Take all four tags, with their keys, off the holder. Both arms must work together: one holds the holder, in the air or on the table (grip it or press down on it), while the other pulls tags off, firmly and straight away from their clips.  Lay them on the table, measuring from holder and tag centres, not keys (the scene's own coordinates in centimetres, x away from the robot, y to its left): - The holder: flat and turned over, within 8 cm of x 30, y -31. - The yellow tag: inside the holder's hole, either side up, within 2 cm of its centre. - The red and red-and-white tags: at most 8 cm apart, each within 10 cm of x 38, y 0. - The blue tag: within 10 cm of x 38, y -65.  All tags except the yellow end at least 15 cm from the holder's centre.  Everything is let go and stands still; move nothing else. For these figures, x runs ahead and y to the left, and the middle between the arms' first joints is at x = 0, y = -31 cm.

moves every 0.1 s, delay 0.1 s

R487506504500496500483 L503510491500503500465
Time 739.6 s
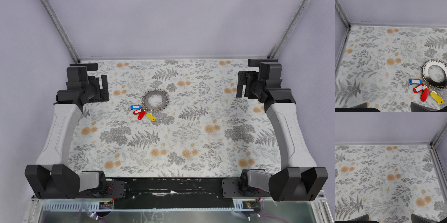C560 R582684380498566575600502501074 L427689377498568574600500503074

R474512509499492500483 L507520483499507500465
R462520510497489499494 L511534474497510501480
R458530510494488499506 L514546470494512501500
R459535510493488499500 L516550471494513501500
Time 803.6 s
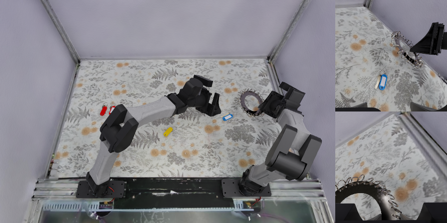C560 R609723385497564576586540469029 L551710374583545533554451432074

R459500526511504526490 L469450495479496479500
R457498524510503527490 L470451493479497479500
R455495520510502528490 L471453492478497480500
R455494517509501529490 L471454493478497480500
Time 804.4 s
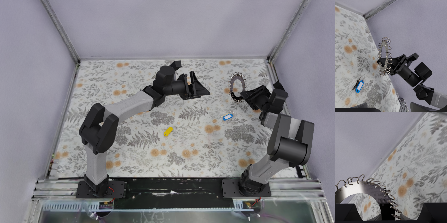C560 R587718400475533591557581486029 L538687380592522533533412465074

R453488497502493530490 L498459505477497480500
R454488495501492530490 L508462510478497480500
R455486491501491529490 L519472513478496480500
R457487488499490528490 L524485514477496482500
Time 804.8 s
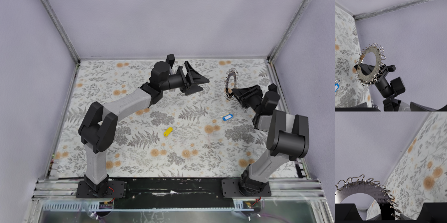C560 R574713400462517591535594497029 L540674384594507534513402483074

R468492489497492522490 L517497510480497488500
R472493489496493519490 L515499505486498493500
R475492489497493517490 L511493504494499496500
R476492488498493515490 L510488505499499497500
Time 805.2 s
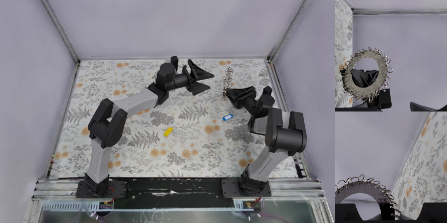C560 R566710398453508588518598500029 L546676387593505535505400501074

R479494489498493514490 L508490503
R483497492497495511490 L506495502
R485498493497496509490 L503499500
R486497493498496508490
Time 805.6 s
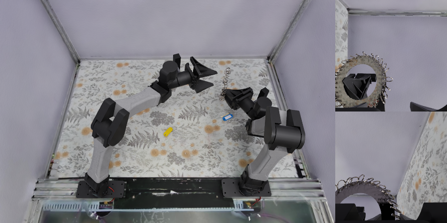C560 R562709396449504586508600500029 L548674388593504536504400500074

R486496492498496507490
R487497492498496507490 L500498499
R487496492499495507490 L500498499
R488496494499496506490 L500498499
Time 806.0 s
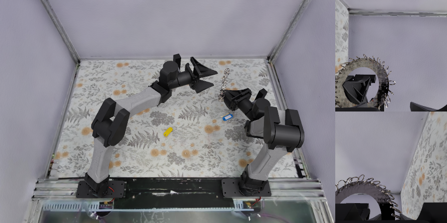C560 R559707394446500584502600501029 L548674389593504536504400501074

R490500495498497505490 L500498499
R491500496498498503490 L500498499
R493500497498498503490 L500498499
R494500497498498502490 L500498499
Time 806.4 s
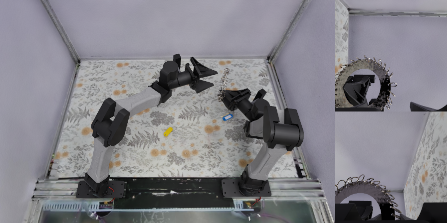C560 R558707393445500583500600501029 L548674389593504536504400501074

R494500497 L500498499
R494500497 L500498500
R495499498 L500498500
R495499498 L500498500
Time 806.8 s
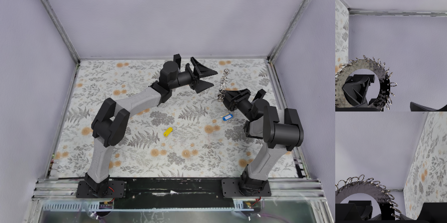C560 R558707393444500583500600500029 L548674388593504536504400501074

R495499498 L500498500
R495499498 L500498500
R495499498 L500498500
R495499498 L500498500
R497499499
R499498499
R500498500
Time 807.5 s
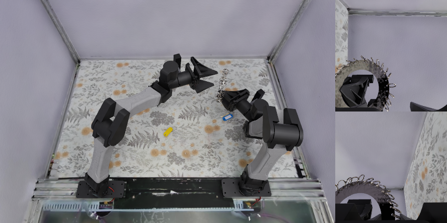C560 R557707393443500582498600498029 L548674388593503536504400500074

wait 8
R491499498501498500490 L501501499
R483500496500495500490 L502504498499501500500
R478500494500494500490 L503505498
R480500494500494500490 L503506498
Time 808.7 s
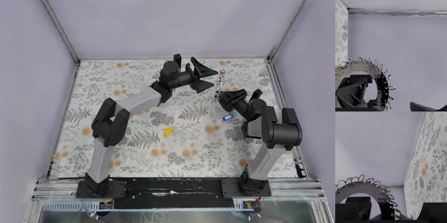C560 R552707391439501580498600498029 L549674388593503536503400501074

R486500496500496500490 L502507499
R489500497500496500490 L501507500
R490500497500497500490 L501507501
R490499497500497500490 L501507501
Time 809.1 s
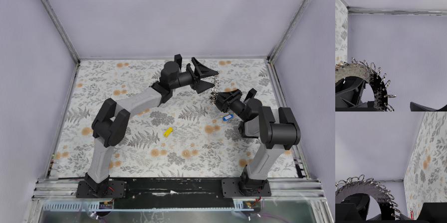C560 R547707390436501577498600498029 L549674388593503535503400501074

R491499497 L500507501
R495499498501498500490 L501507501
R495498499 L501507501
R494499498501498500490 L501507501
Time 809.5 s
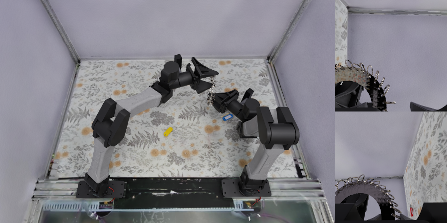C560 R545708389434501575498600497029 L549674388593503535503400501074

R493499498 L501507501
R496498499 L501507501
R498498500 L500507501
L500506501499500501460
